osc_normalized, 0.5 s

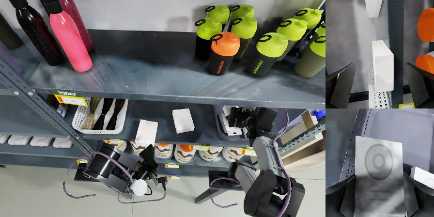R 283 -336 103, 85 19 -48, 22 -98 -1, 67. L 101 72 33, 83 -54 -14, -13 6 -99, 85. Camera -177 1 820, 56 3 -83, 6 -100 0

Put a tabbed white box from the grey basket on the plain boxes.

[0.001, 0.000, 0.002, -0.003, -0.001, 0.002, 0.38, 0.160, 0.082, -0.003, 0.012, -0.011, 0.197, -0.95]
